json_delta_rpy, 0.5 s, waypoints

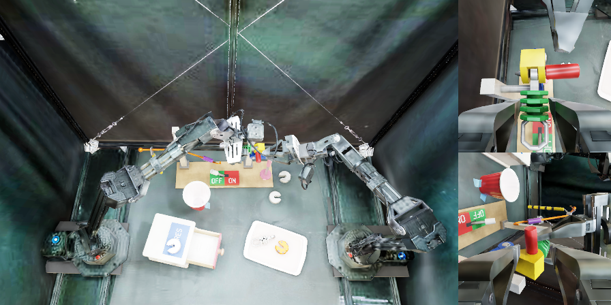R 250 -122 306, -4 91 -42, 1 42 91, 32. L 281 -56 288, 11 -54 -84, -99 -3 -11, 30. Camera -210 14 1242, 45 -1 -89, 1 -100 2

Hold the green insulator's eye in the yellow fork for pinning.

{"right": {"position": {"x": -37.4, "y": 28.3, "z": 42.5}, "rotation": {"roll": 5.4, "pitch": 4.2, "yaw": -7.3}, "grip": 0.49}, "left": {"position": {"x": -0.4, "y": 8.6, "z": 0.5}, "rotation": {"roll": -0.5, "pitch": 0.0, "yaw": 0.5}, "grip": 0.25}}
